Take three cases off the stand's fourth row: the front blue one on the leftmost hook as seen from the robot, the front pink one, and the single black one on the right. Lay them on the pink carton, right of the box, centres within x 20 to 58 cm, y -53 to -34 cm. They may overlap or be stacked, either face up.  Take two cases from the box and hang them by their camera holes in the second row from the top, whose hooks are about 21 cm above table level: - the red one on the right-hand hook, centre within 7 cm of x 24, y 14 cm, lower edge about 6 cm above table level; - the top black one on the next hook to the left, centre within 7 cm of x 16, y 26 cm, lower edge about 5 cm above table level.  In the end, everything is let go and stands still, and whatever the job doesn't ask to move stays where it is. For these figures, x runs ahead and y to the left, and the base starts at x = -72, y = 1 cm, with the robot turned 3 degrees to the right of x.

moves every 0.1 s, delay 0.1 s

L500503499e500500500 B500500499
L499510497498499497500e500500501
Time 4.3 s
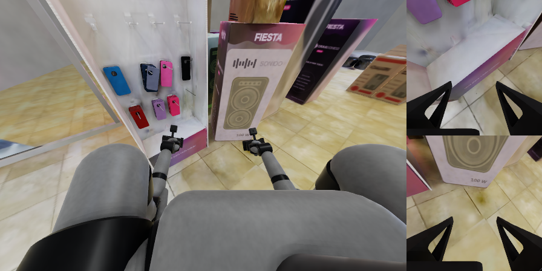C546 R587656382514568572598478502089e577602266 L449652386489564576598519498089e458602268

L499522492496497494500e500499501
L498532488495496492500e499499502
L495539484494494491500e498499502
L492546477492491489500e498499502
L487550471491488488500e498498502
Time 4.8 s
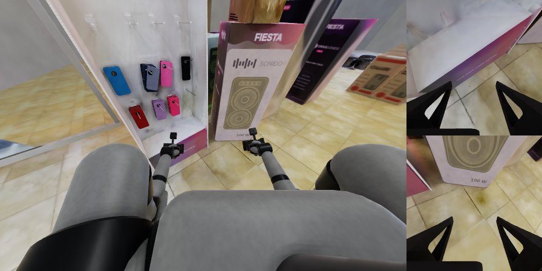C546 R587656382514568572598478502089e577602266 L450671377494574567600504505089e458601268

L485553466491485487500e497498503
L483556458490483487500e497498503
L480556450489480487500e497498503
L477555442488476488500e496498503
L476553435487474489500e496497504
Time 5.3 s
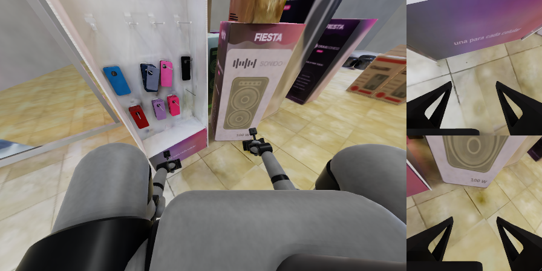C546 R587656382514568572598478502089e577602266 L443698356495585552593486534089e457601269

L475549427487472491500e497497504
L474543421486469493500e497497503
L474538414485468495500e497497504
L478532408484467496500e498497504
L482523406484467498500e498498503
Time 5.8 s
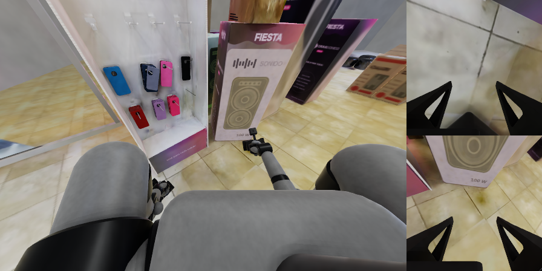C546 R587656382514568572598478502089e577602266 L431722314487597522559489580089e455600270

L486515405484468501500e497497504
L488507403483470503500e498497504
L490500406483471504500e498498503
L495493413483473504500e497498503
L501489420485475505500e498498503
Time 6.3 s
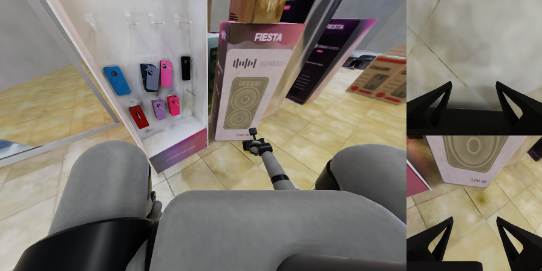C546 R587656382514568572598478502089e577602266 L425727263482597483508518598089e454599271

L505486428486478505500e499498503
L508485442488481504500e499498503
L507485457490486504500e499498503
L504488470493490503500e499498503
L503493485497493502500e500499502
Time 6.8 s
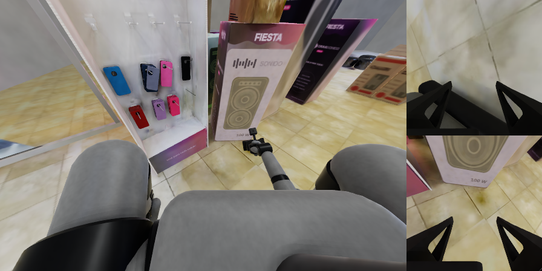C546 R587656382514568572598478502089e577602266 L427720230484588456474539588089e453598272

L502497496499497501500e500499502
L500499502
L499500504
L499500503
L500500503
L500500503
L500500504
L500500503
L499500503
L500500503
L500500503
L500500503
L500500503
L499500503
L499500503
L500500503
L500500503
L500500503
hold
L500500502
L500500502
hold
L500500502
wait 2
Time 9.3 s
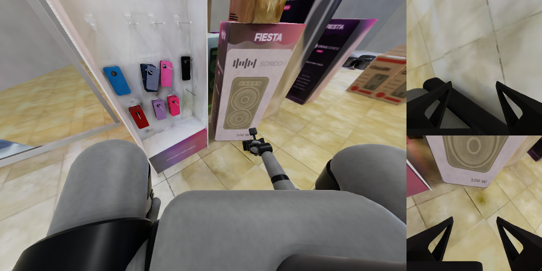C546 R587656382514568572598478502089e577602265 L428719227484587454469540586089e453598272

hold
hold
R494487494505499501500 L500494500
R489474489510499502500 L501487500
R487470484511499502500 L501482499
R488471482510499502500 L501481499
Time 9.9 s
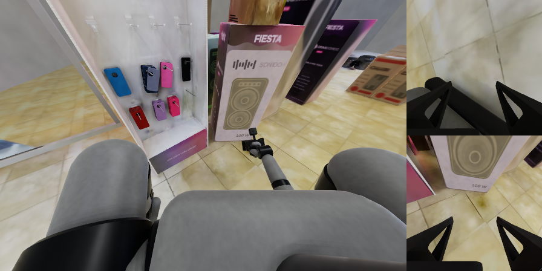C546 R583652379511559580598480501089e576605259 L428719227484587454469540586089e453598272

R487468482511499502500e487492468 L501481499
R487468482511499503500e483492469 L501481498
R486470482511499503500 L501481498
R485469484511499503500 L501481500
R486468484511499502500 L501481501
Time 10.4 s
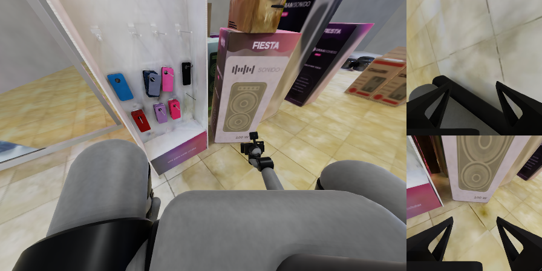C546 R578645373508544590599484499089e572608245 L427719227484587454469540586089e453598272

R487467484511499502500 L501481500
R485467483511499502500e483483475 L501481500
R486468483511499502500e481483476 L501481500
R485468483511499503500 L501480499
R486466484511498503500 L501481499
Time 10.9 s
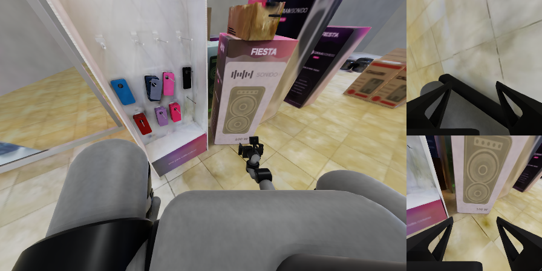C546 R571637365505524597599488498089e566610234 L427718228484587454469540586089e453598272

R485466484511498503500 L501481499
R485466484511499502500e486480483 L501481500
R484467484510499502500e485479484 L501480500
R484467484511499503500 L501480500
R484465485512498503500 L501487500
